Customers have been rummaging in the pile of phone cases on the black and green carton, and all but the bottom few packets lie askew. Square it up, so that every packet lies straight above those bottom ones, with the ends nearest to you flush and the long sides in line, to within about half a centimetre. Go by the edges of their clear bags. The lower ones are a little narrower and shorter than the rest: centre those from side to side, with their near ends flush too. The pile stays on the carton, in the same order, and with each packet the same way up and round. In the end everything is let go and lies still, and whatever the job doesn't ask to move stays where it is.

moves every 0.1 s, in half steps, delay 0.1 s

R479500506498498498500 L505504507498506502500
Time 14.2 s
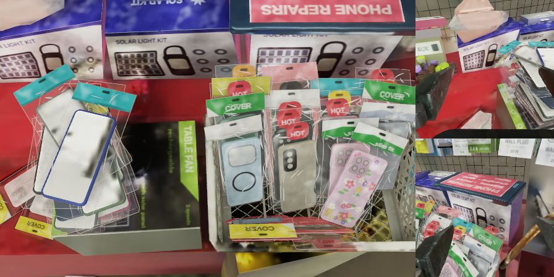C566 R616631322445528579582498558089e638622174 L396630278517526595598505482088e432637136

R456502511498496498500 L512510512497514506500
R432504515497492495500 L513514519495518507500
R426506516497490495500 L513516519493520507500e458464517
R420504515497490495500 L515516521492520509500e456462521
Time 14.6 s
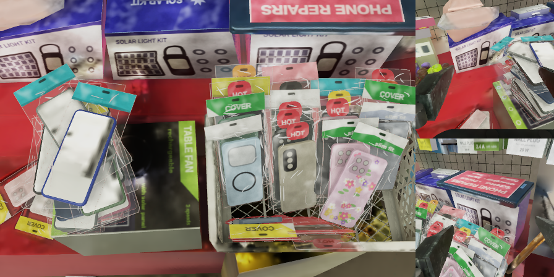C566 R608631325444531577580497560089e640621176 L399631281525529592596508471088e427635138

R450502509496494497500 L506512511495512505500
R450502508496494497500 L508510512497512506500
R441504514497494495500e521476528 L511514516495516507500
R421506513497490495500e528472537 L517516521493520507500
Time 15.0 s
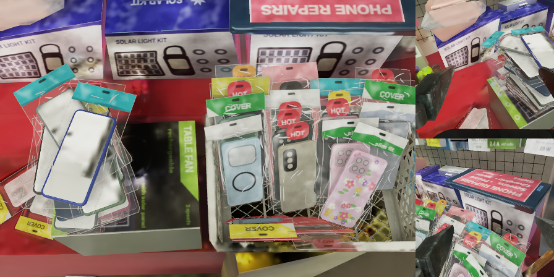C566 R597631328442533574578497563089e644620181 L401634284534533588591511461088e420630142

R448506507497492495500 L506510513495512505500
R450506506497492495500 L506508513497512506500
R439506512497494495500 L511512516497518508500
R421508511497490495500 L517516521495522507500
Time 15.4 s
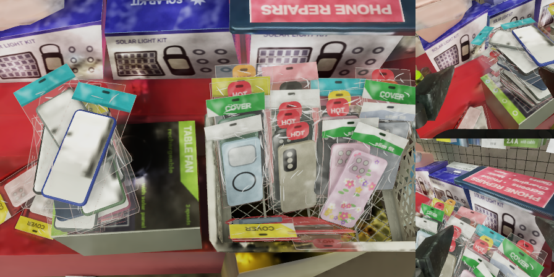C566 R585632330439536571575496566089e648617187 L404636287542538582585514450088e413627147

R449506503496492497500 L506510511495512503500
R451506504496492497500 L506510511495512505500
R439506510497494495500 L511514516495516507500
R420508506497490493500e530484570 L516514523494520509500
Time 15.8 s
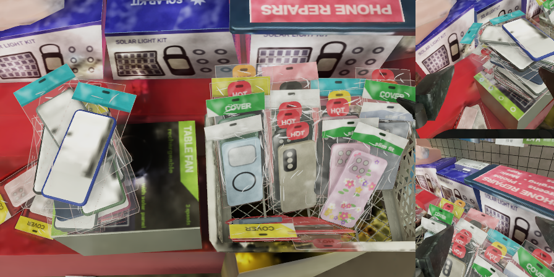C566 R574633332437539567572496570089e653616196 L406639290549543576578516440088e406625153

R447506501499492496500e519486544 L506510511495512505500
R449510501497492495500 L508508514497512506500
R438510503495492495500 L511514516495518507500
R419510500495488495500 L517514521495522507500
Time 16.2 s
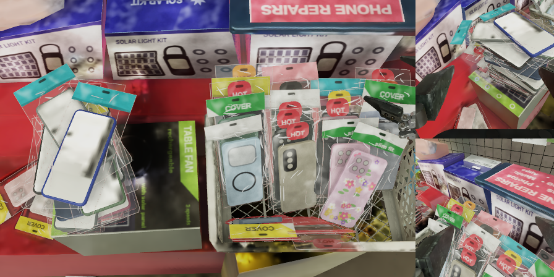C566 R564634333436542564569495572089e657614205 L408641293554547570572517433088e401623159

R449506499498492498500 L506508513497512506500
R450508497499492496500 L506508513495512505500
R439512500497492495500 L511512516495518507500
R420512494495488495500 L516514523494520509500e471482552
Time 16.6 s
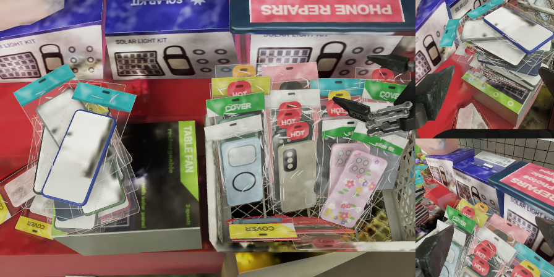C566 R551636334434546559565495576089e661615220 L412644296561553559561518422088e395622168

R450508495497492495500 L506510513497510506500
R448508493499492496500 L508510512495512505500
R438514493497492495500 L512514514495518507500
R422518484495488495500 L516514523495522507500
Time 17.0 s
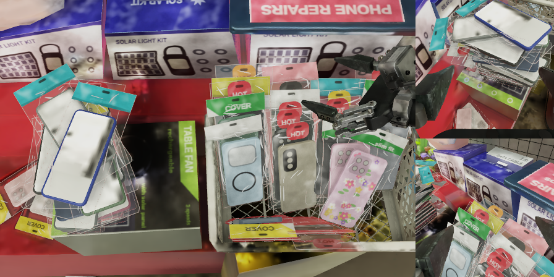C566 R540638334432549555561495579089e662616236 L414646299564558551551518416088e391619176

R451510489497492495500 L506508513495512503500
R451510487497490495500 L506508513497512506500
R441514488497490495500 L509512516495516507500
R426522481495488493500 L518514523495520507500
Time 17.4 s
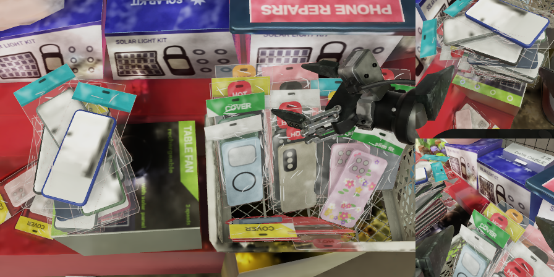C566 R528641332430552550555495583089e660617251 L417648302567562541540517410088e387619185

R452514485495492493500 L508508514497512506500
R454508486497492493500 L508508514497512506500
R447510489497492493500 L511512516495518507500
R430518480495488493500 L516514523495522507500
